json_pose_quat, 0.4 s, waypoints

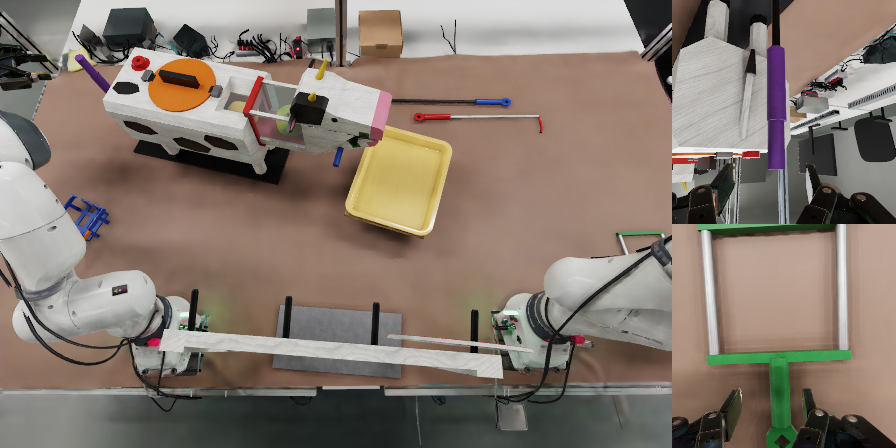R 94 -944 54, 2 1 -100, 1 -100 -1, 51. L 624 794 368, 38 -82 -42, 91 42 1, 59. Camera -85 10 1040, 35 2 -94, 0 -100 -2
{"right": {"position": [0.094, -0.944, 0.054], "rotation": [0.006, -1.000, -0.007, -0.008], "gripper": 0.051}, "left": {"position": [0.624, 0.794, 0.368], "rotation": [0.456, 0.457, 0.708, -0.286], "gripper": 0.059}}

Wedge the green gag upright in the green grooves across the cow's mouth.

{"right": {"position": [0.087, -0.950, 0.032], "rotation": [-0.002, -1.000, -0.011, 0.000], "gripper": 0.044}}
